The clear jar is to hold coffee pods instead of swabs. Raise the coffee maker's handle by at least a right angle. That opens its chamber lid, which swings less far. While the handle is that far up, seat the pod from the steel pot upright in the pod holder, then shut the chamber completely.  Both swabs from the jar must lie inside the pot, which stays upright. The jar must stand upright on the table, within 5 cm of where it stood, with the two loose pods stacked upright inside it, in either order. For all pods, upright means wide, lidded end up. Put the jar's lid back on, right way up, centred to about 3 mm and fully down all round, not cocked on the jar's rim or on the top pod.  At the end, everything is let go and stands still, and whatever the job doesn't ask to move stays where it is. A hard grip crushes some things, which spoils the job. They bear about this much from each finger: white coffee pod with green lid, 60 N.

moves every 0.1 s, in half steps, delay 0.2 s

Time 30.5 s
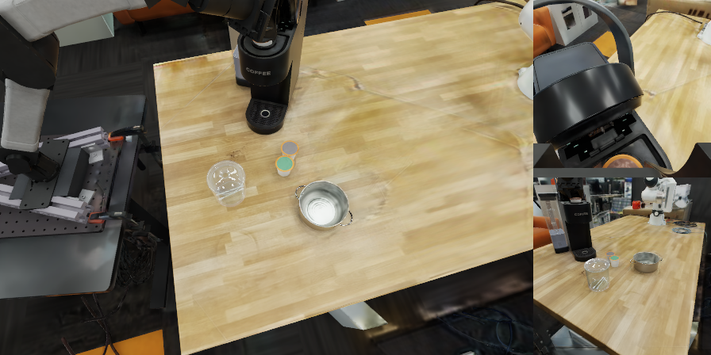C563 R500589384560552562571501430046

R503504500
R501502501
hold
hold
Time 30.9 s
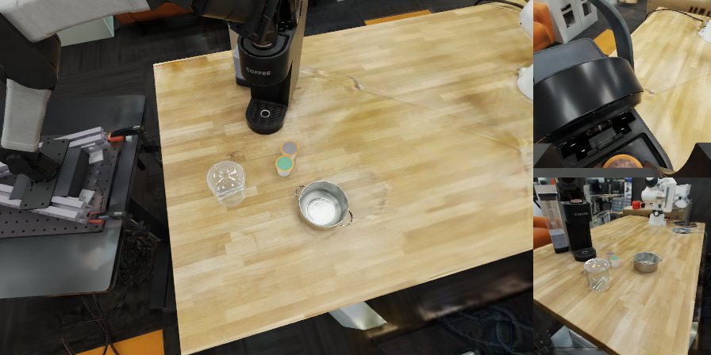C563 R500591384559552561572501430046

R500496500
R500496500
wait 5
R500496500500500500529
R500496500500500500529
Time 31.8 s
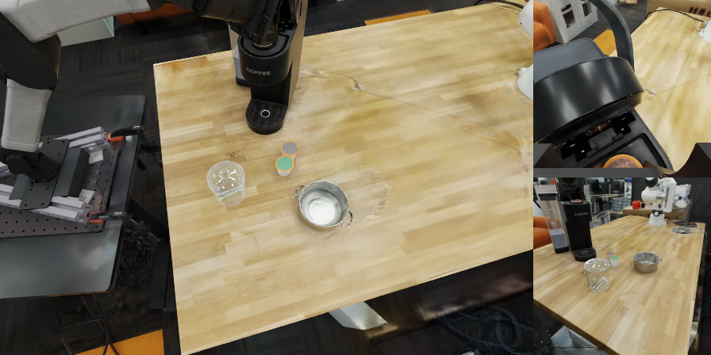C563 R500591384559552561572501430046

R500496500500500500520
hold
hold
hold
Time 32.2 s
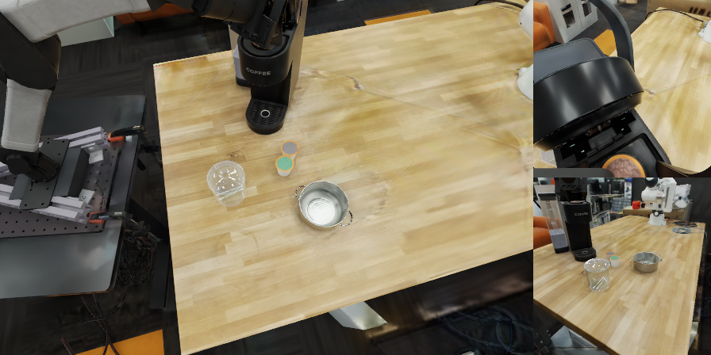C563 R500591384559552561572501430075

R499494493501502499500
R496492487
R490482485506506497500
R484464479510508490500
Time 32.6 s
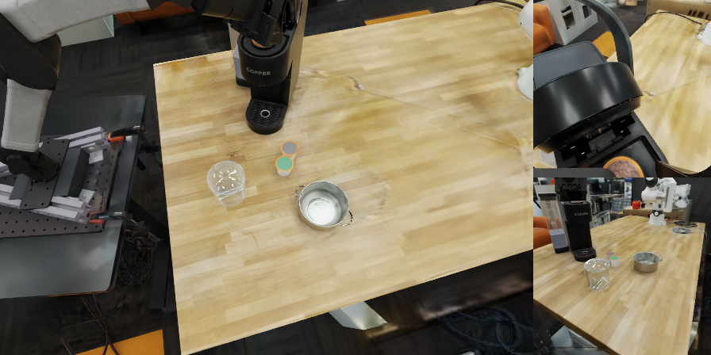C563 R501590384560551561572500430075

R470446487513514484500
R463430495515522482500
R462418502517530477500
R463406509520534472500
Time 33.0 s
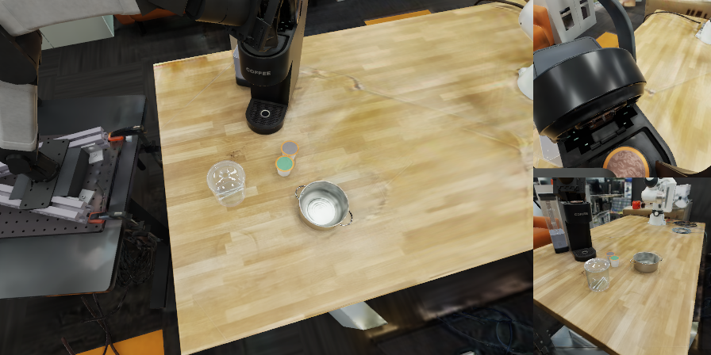C563 R497591382562550560570501428075

R459400516522540469500
R459398513525544466500
R469400514524550464500
R477404517524552464500
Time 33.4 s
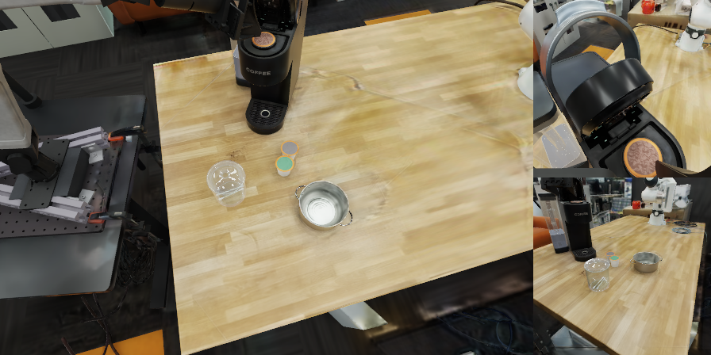C563 R489584385574542553559498419075

R495414525522554466500
R503426528520554469500
R512436531517556472500
R521442535515556473500
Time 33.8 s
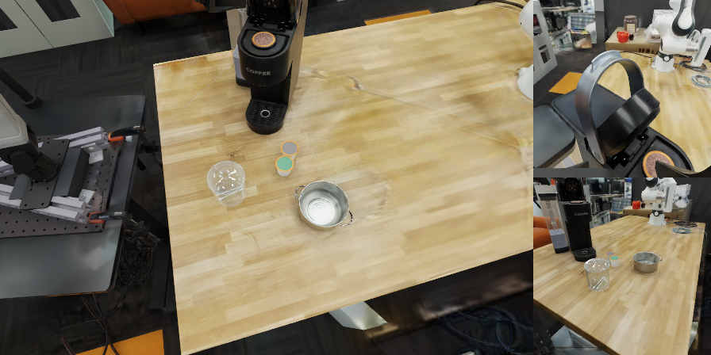C563 R485573393588526540542496409075

R530448538515556473500
R531454537514556474500
R534458522513552479500
R540458514511546480500
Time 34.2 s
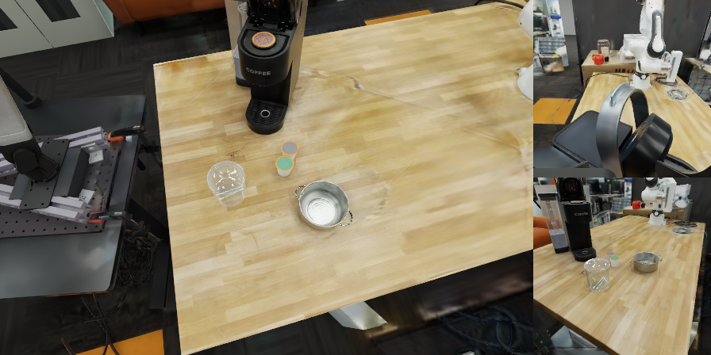C563 R487566404597512520521496402075

R549464493510536484500
R552472481507528490500
R546484473504520493500
R541494473500512497500
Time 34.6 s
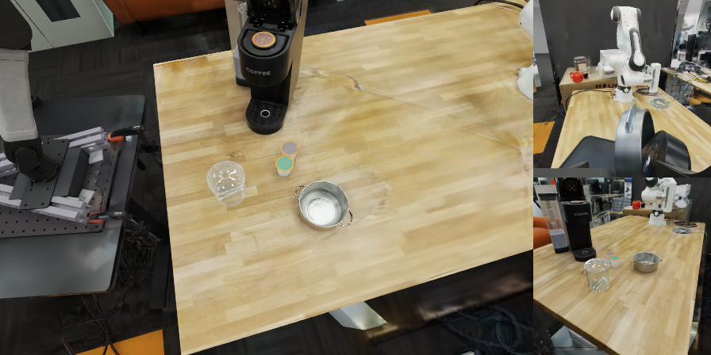C563 R493562411600502502502500400075

R534506474497508503500
R532508481496504504500
R527510487496502504500
R523512489496502504500
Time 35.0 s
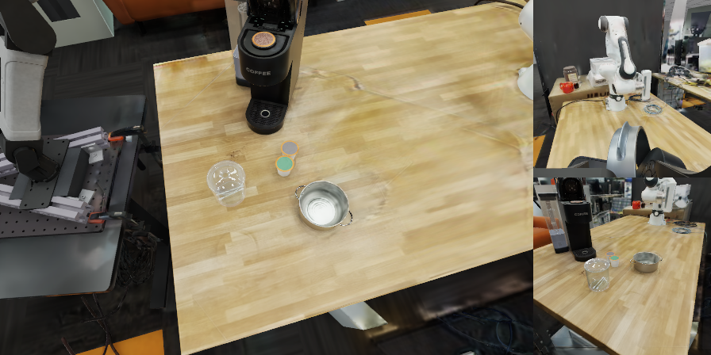C563 R499559409600498496496502400075

R521514490496500504500
R523514491496500504500
R524514490496500504500
R520512491496498504500
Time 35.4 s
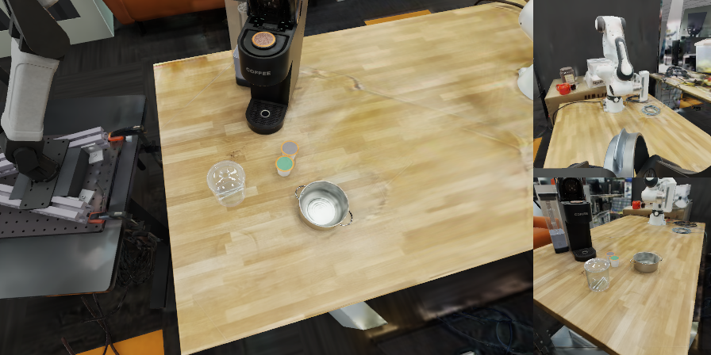C563 R502558408600498494494503400075

R513514493494498506500
R507514496494498506500
R504510499496498504500
R504510499496498504500
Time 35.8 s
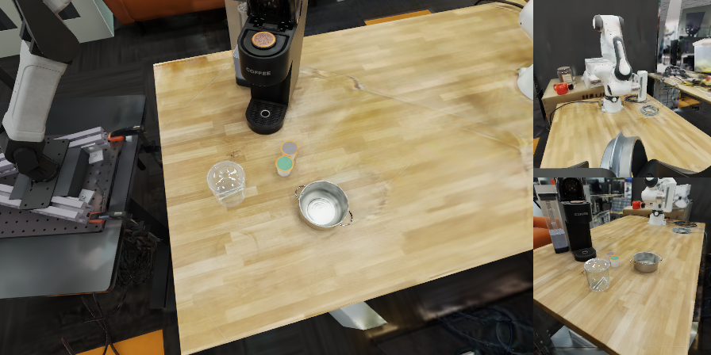C563 R504559407600499493493502400075

R504510499
R504510499
R504508499
R503504497
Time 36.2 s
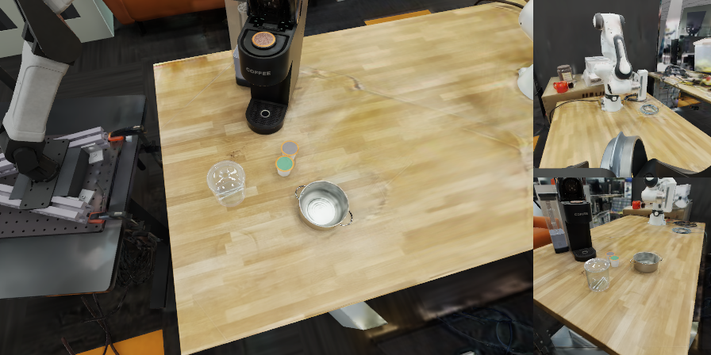C563 R504559407600500494494501400075

R503502497
hold
hold
hold
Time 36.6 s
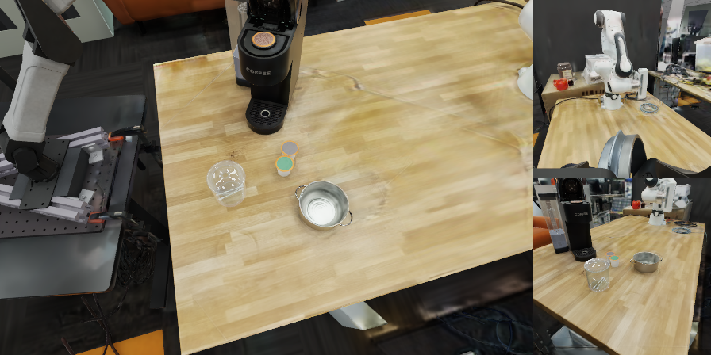C563 R505560407600501494494500400075

hold
R499500496
R497498492
R494492477
R488474460
R487470442503498500500
R487464425
R487462408504506501500
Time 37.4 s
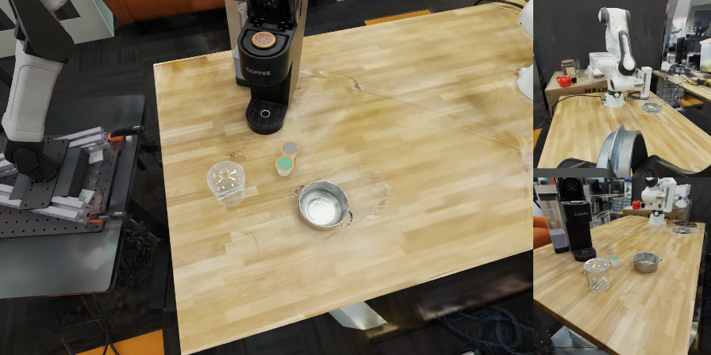C563 R505562407600501498498498400074

R488462395504510501500
R488466393504510501500
R485470381501512501500
R486478377500514503500
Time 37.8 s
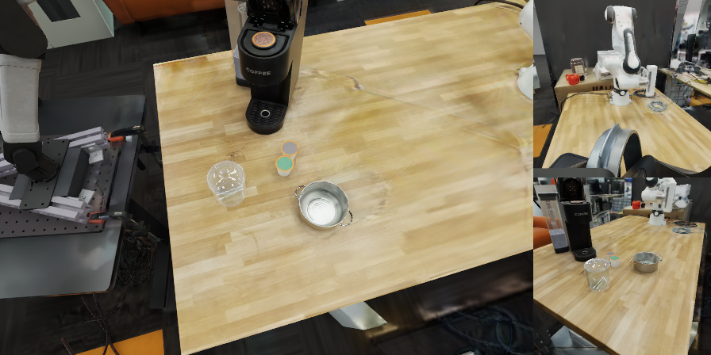C563 R503561402600503505505500400075

R488486376499514501500
R492496380499514501500
R494504384499512501500
R495514388499512501500
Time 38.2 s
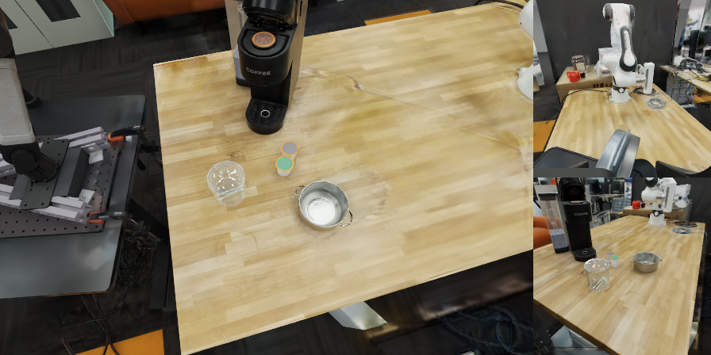C563 R500560391600505507507501400075

R496522393499510501500
R498530400499508501500
R497534412500506500500
R492538428499502499500
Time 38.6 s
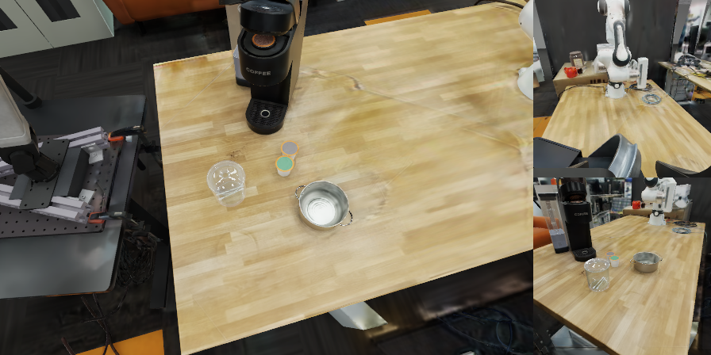C563 R499564380599508508508501400075

R490534445500498497500
R488528460501494496500
R488516469504492493500
R489490483504492490500
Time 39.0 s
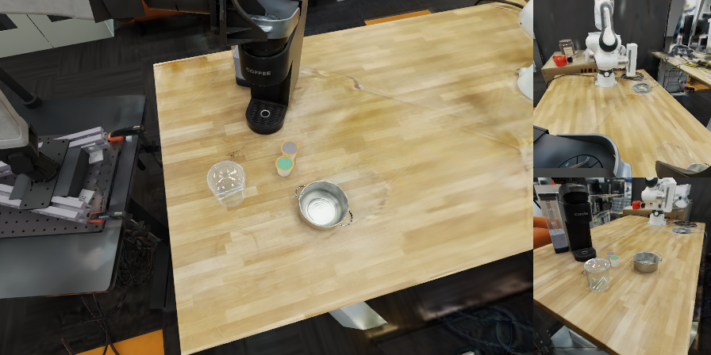C563 R499577368599514505506499400075

R474466489506494486500
R465462488504496487500
R460462486503496489500
R465460488504498490500
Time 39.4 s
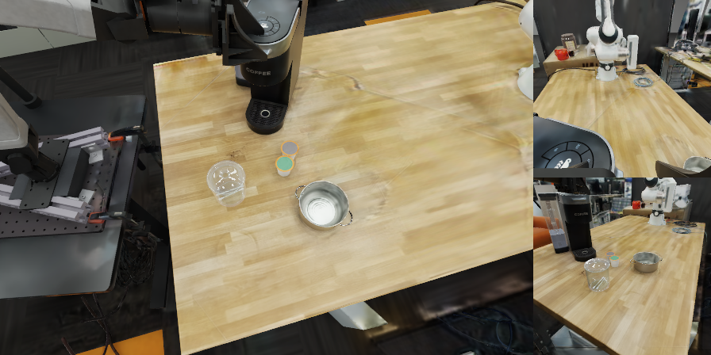C563 R498583364599515508508499400075

R469458489504498490500
R470456490504498490500
R472456492504498490500
R473458490503500491500
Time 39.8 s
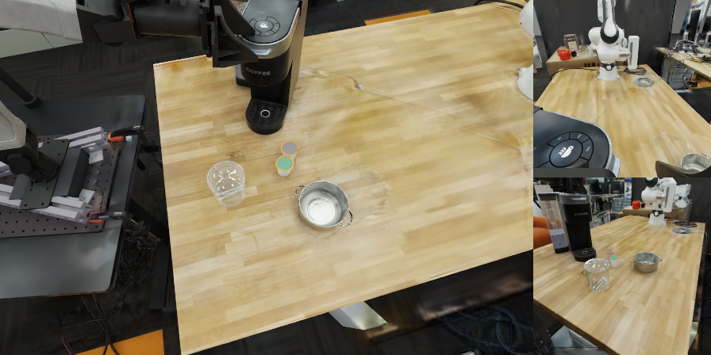C563 R494582363598514510510499400075

R473462490503500491500
R473466490501500493500
R477472492503500494500
R482474493503500494500
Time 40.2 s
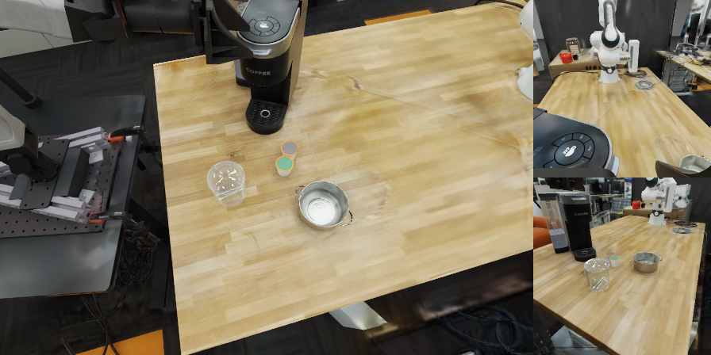C563 R492579362599513510510500401075

R483476494
R484478496
R484478496
R486478494
R487478496
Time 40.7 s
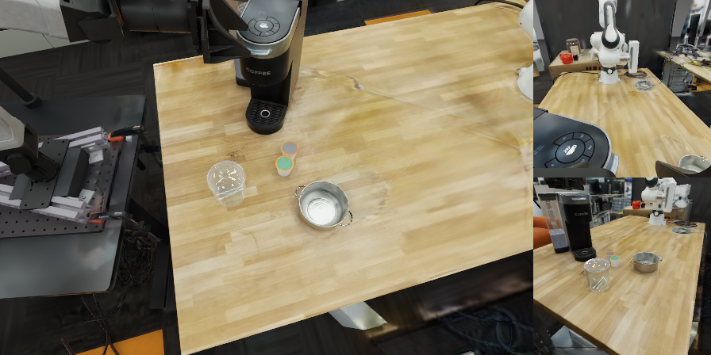C563 R491578362599512510510500401075

R491484497
R497494500
hold
R503506500
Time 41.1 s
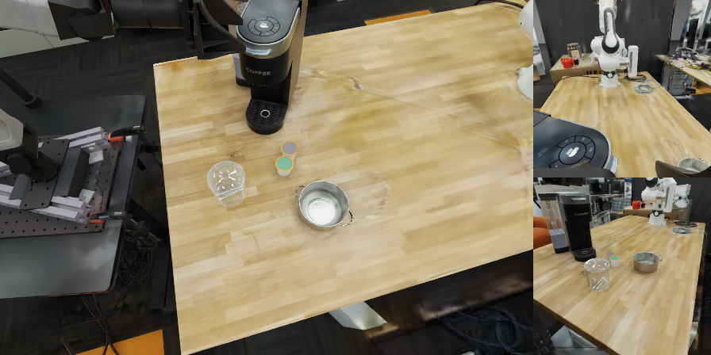C563 R489575361599510510510500401075

R501504501
R503504500
hold
hold
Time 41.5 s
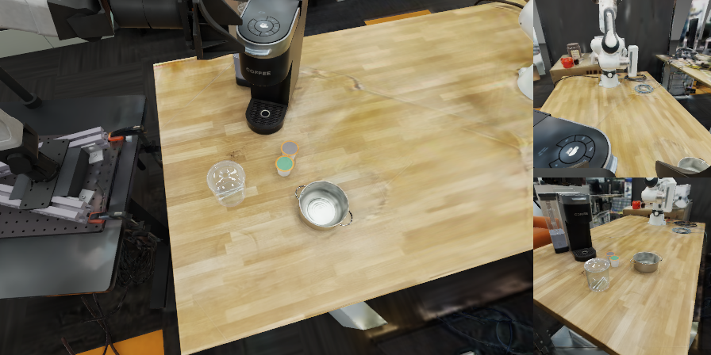C563 R489575361599510510510500401075

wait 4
R489504497499500504495
R476504493499500510495
R448506485496498518490
R421502478496498527490
R426496478497498523492
R432510467500500528500
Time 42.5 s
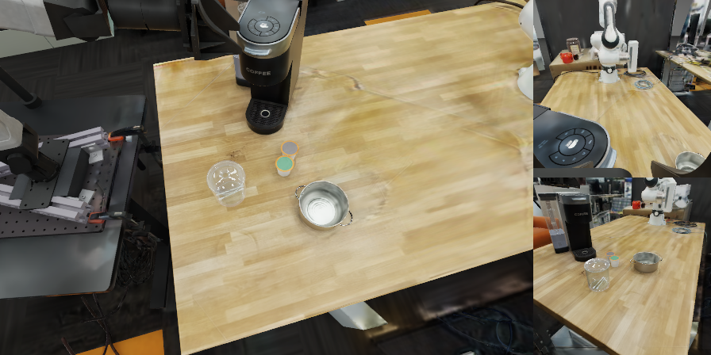C563 R486577360598515511511499401059

R437542452499502538500
R443560449496504544500
R452570444497504545500
R461568442499504544500
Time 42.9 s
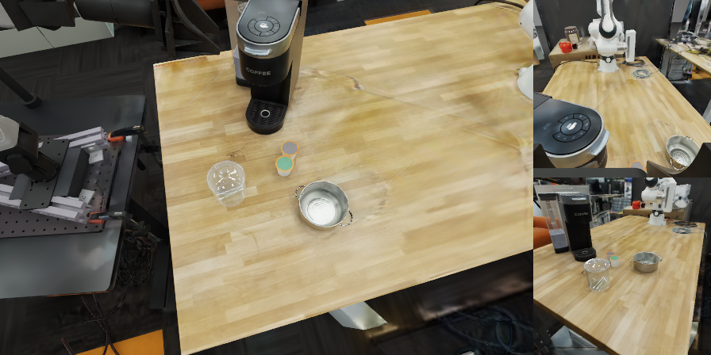C563 R478575354597524510510500401055

R470564439499506541500
R480560438500508540500
R490558442500506537500
R495562442502506538500
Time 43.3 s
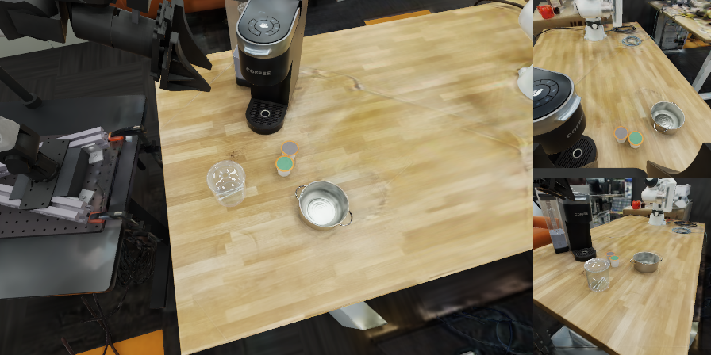C563 R473586343590543505505500400055

R493550459500504531500
R494550460500504531500
R495548456499504530500
R500552446500504531500
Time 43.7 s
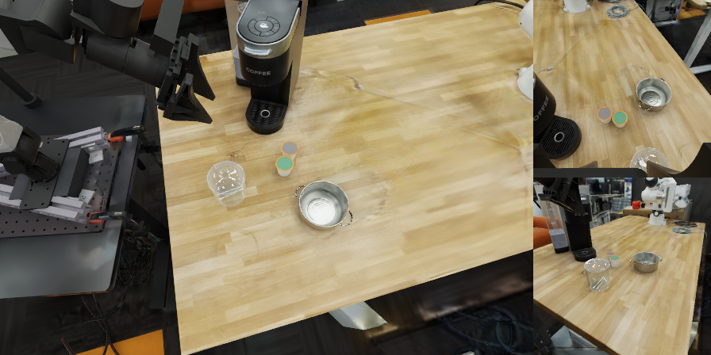C563 R473596333582557500499501400055

R498542453499504527500
R494548458497502525500
R496548465499500524500
R498546467497500523500
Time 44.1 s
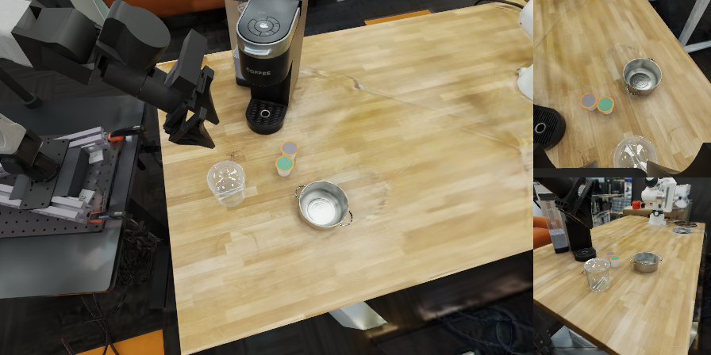C563 R474604324574568496494502400055

R500542469497502520500
R497534480497500514500
R497526492497498509500
R499522499
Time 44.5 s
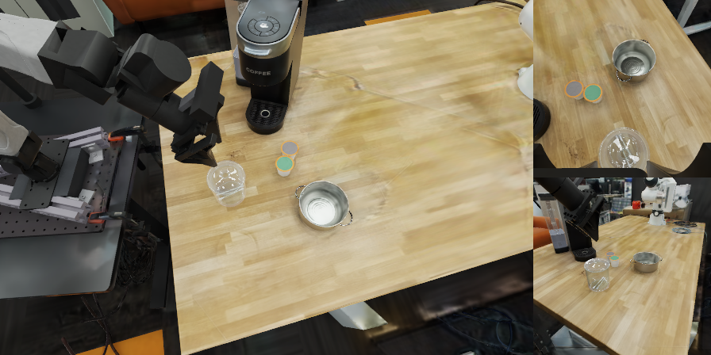C563 R474612318566575495492501400055

R499524499
R499530499
R500530497
R501526499
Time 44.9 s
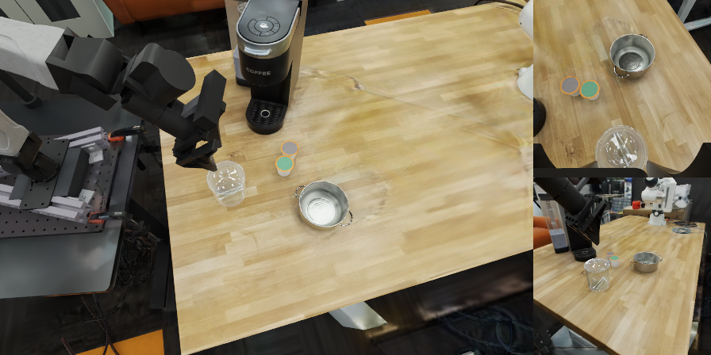C563 R474615318565576495492500400055

R503524497
R504520499
R504514499
R503512500
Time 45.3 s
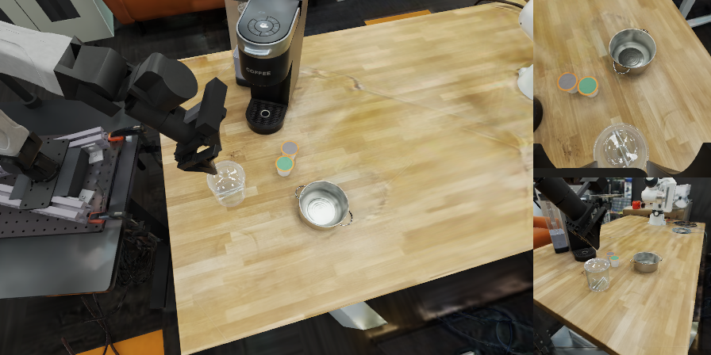C563 R474618318565576495492500400055

R501508499
R500510500
R500508500
R499510499
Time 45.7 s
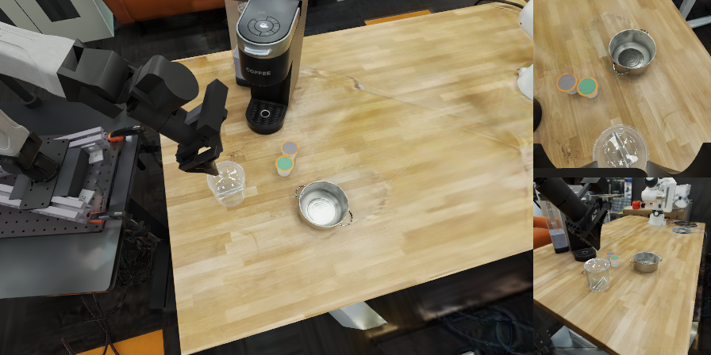C563 R474619318565576495492500400055

R499508499
R499506501
hold
hold
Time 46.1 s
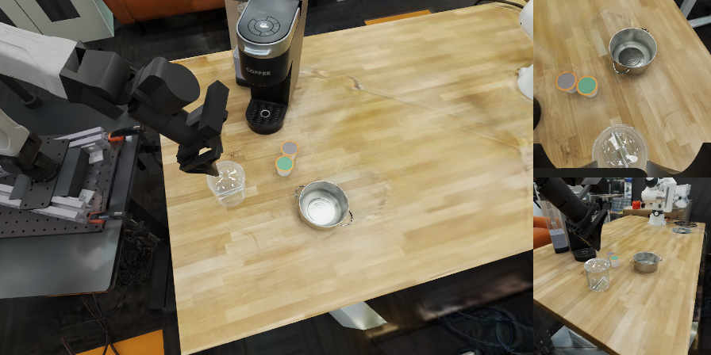C563 R474620317564576495493500400055

hold
R501514504
R504526507501498501500
R509540508
R511540506
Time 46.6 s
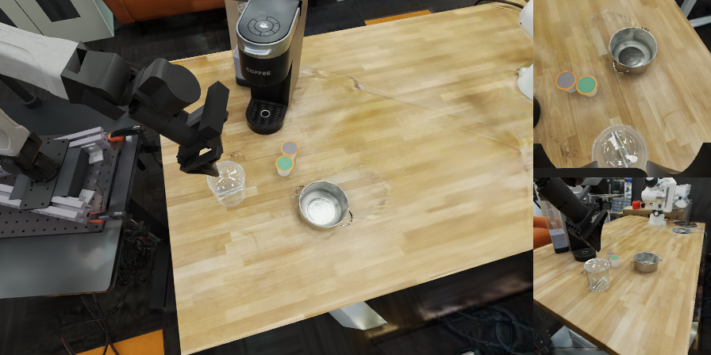C563 R474621317564576495493499400055

R511532506
R513520504
R516512504
R516510504
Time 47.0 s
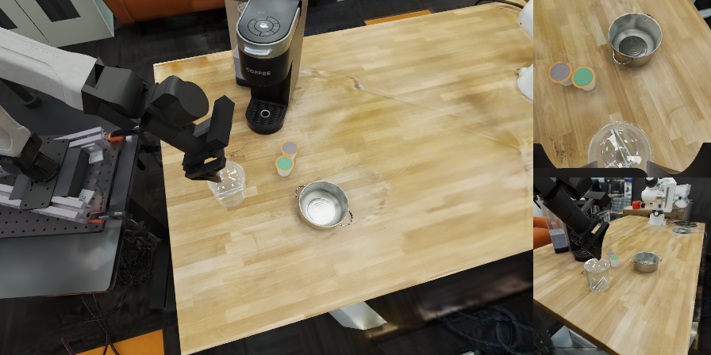C563 R474628318562578495493500400055

R513506504
R510510504
R510510504
R510514504
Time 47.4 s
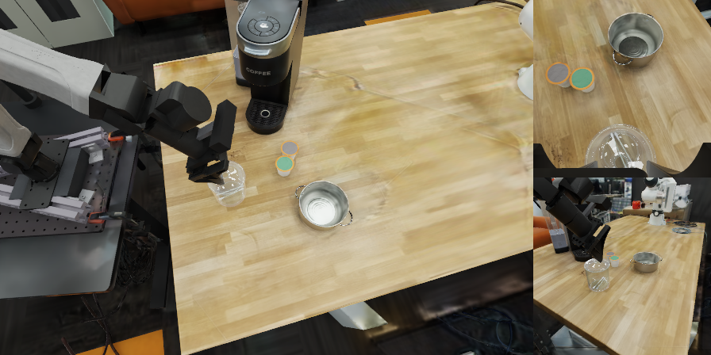C563 R475630318563578495493500400055

R507512504
R506506506
R504500504
R506496506
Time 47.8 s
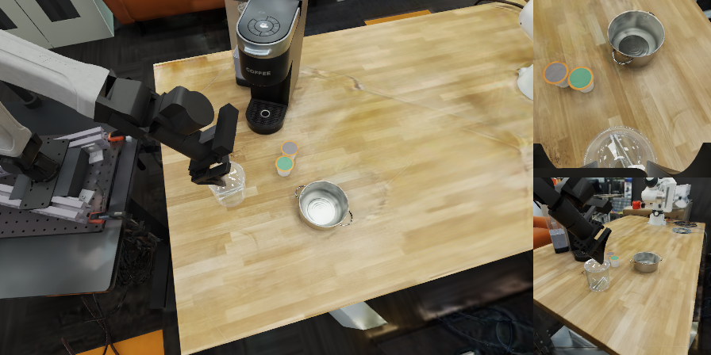C563 R476633318563578495493500400055

R504496504
R504496504
R503498506
R501498504
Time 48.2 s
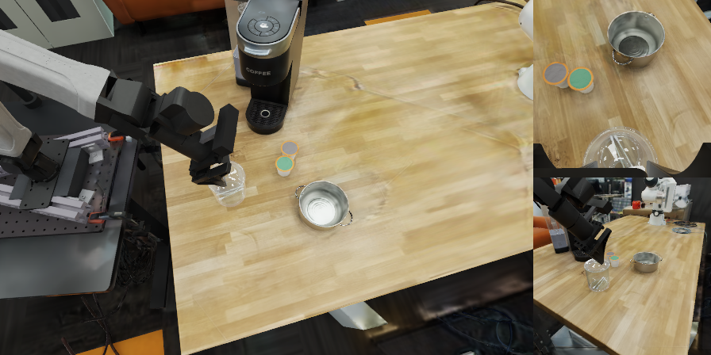C563 R476633317563577495493500400055

R501498504
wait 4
R500498500500500500493
R500498500500500500493
R500498500500500500487
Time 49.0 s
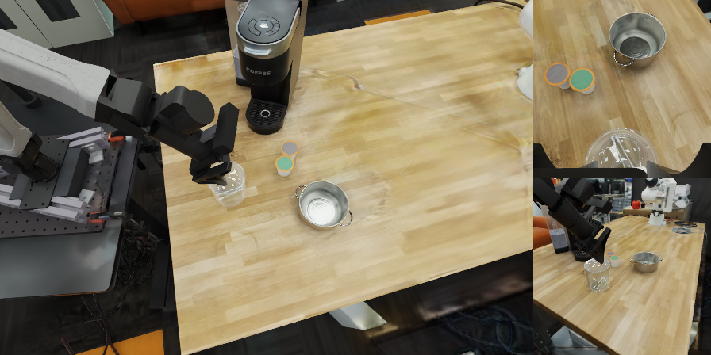C563 R477632318564577496493500400054

R500498500500500500487
R500500500500500500493
R500500500500500500487
R500500500500500500487
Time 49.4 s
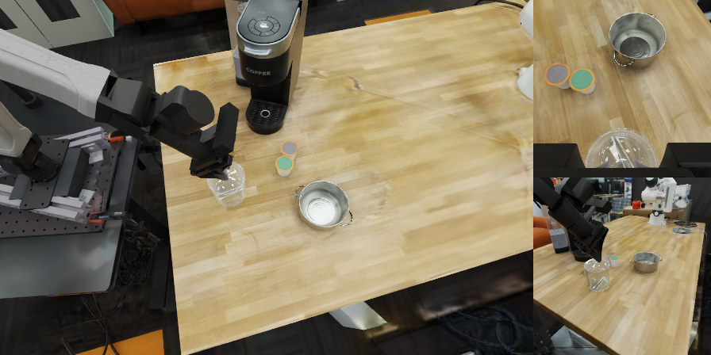C563 R477632318564577496493500400030

R500498500500500500487
R499500499500500500487
R500500500500500500493
R500500500500500500493
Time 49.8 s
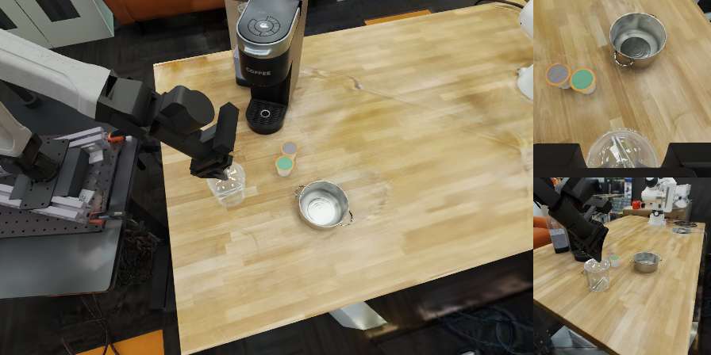C563 R477632318564577496494500400024

R501484499500500497493
R501470499499500493490
R504450499498500487490
R506430497500500483490
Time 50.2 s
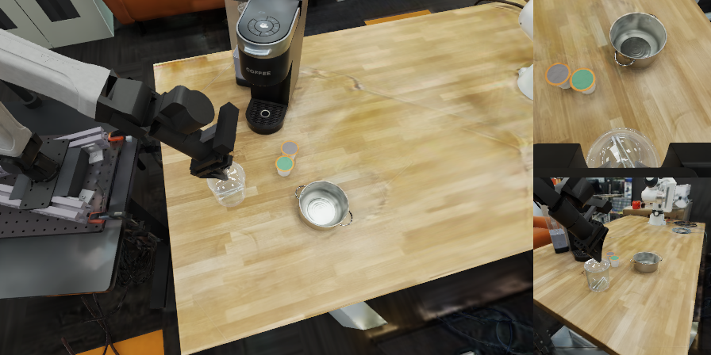C563 R477632318564577496494500400024

R506432497500500483490
R504442499498500487490
R503462497500502492490
R501474499500502494490
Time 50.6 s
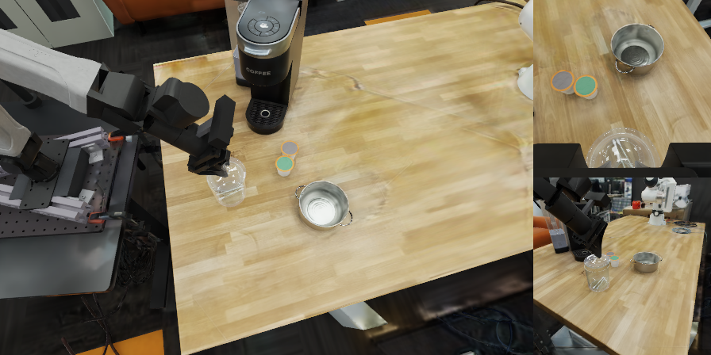C563 R477628318567574496494500400024

R500476497
R500474497
R500476497
R501480499
R501488499
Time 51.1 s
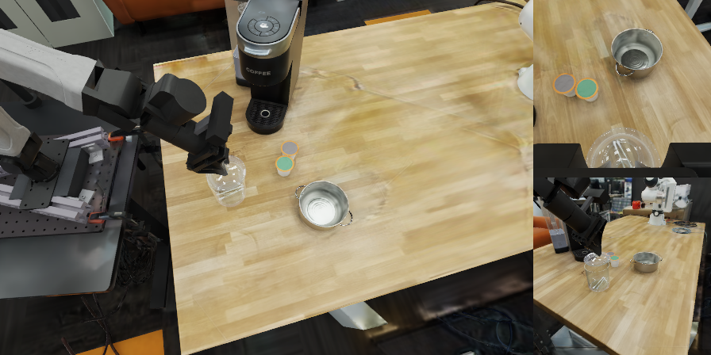C563 R477626318568573496494500400024

R500496497
hold
hold
hold
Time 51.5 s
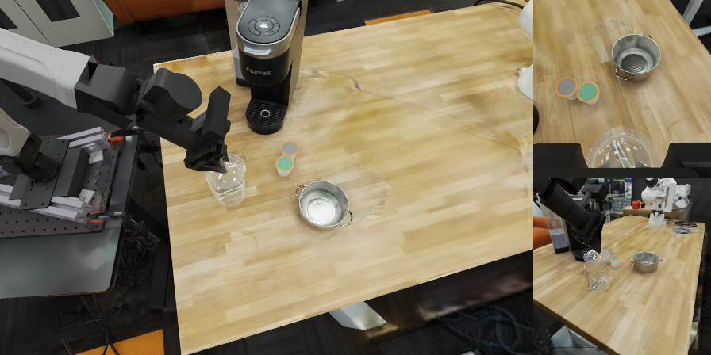C563 R477624318569572496494500400024

R502500513500504500490
R500500528500508500490
R498500557501514501490
R495500576500520503490
R493498558500520503490
R495498554500524503490
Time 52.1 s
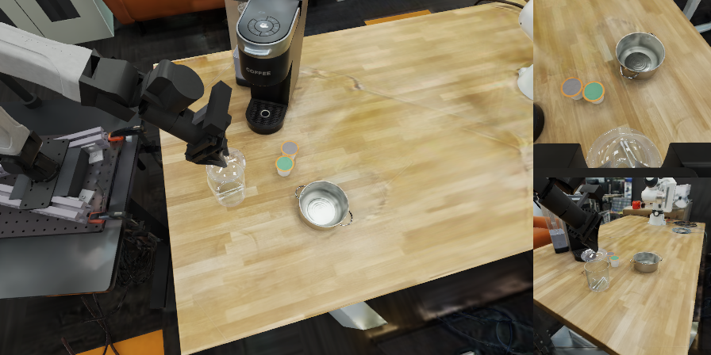C563 R477624324569572494491501400024

R496500555500530503490
R496502555500534503490
R495528565500536506490
R492560559501540510490
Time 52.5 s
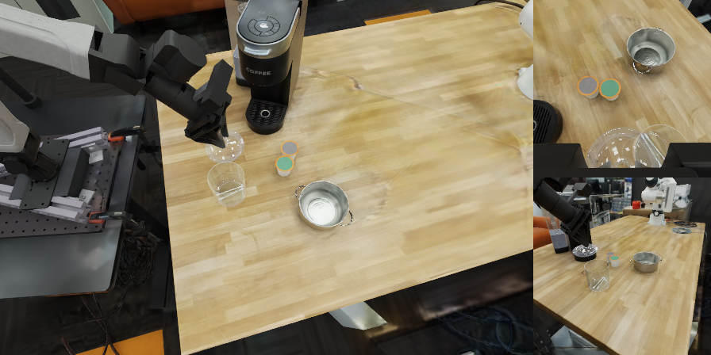C563 R476622336568573489482502402024

R489580543499540513490
R487598518497540514490
R493602501499538510490
R499588493497532506490
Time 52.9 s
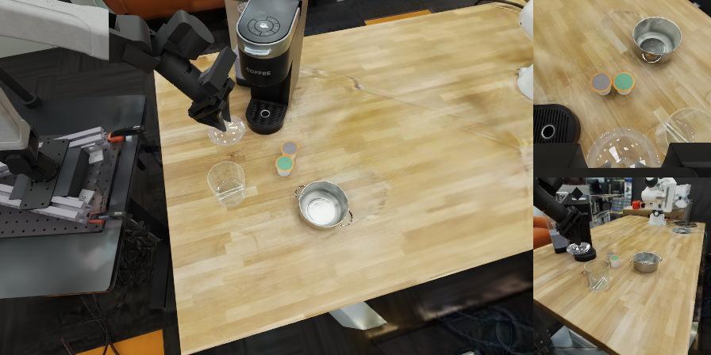C563 R475627347564574480468503405024

R501588490499528504490
R501586493499524501490
R503582497499520501490
R499580499497516503490
